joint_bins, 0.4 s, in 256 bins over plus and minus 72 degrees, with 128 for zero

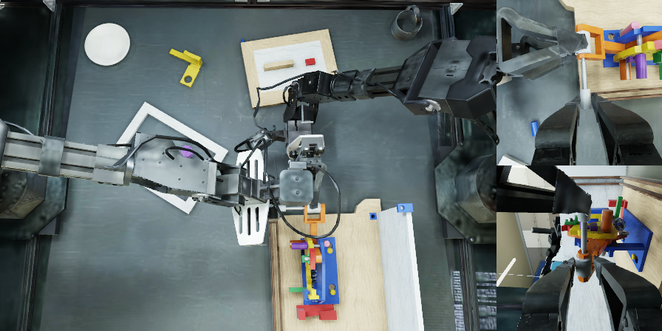R joints -27 41 15 69 107 -59, -37 -109 107, -100 -1 4, -4 0 -100, 17. L joints -4 16 10 -5 32 -4, -44 -46 113, -9 -53 -84, -99 -2 12, 10. Camera -122 3 857, 20 0 -98, 1 -100 0

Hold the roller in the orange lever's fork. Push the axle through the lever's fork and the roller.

128 128 128 128 128 128 49 128 129 127 128 128 128 14
